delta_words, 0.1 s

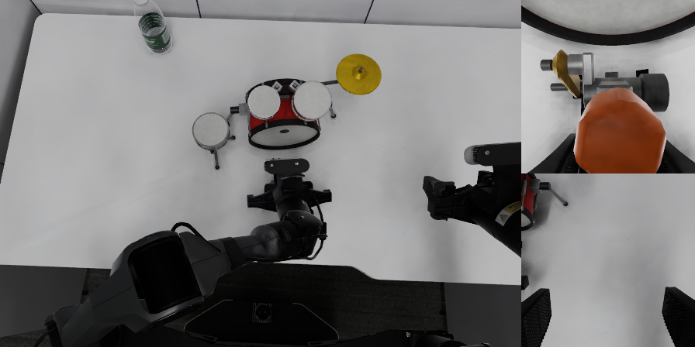R 290 590 149, -7 82 57, 99 2 10, 76. L 53 848 208, -5 82 57, 100 0 8, 45. Camera 864, 0 96 27, 100 0 0

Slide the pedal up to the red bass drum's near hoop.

R right 0 tipaway 0 close 1 L up 3 away 1 tipaway 0 close 45
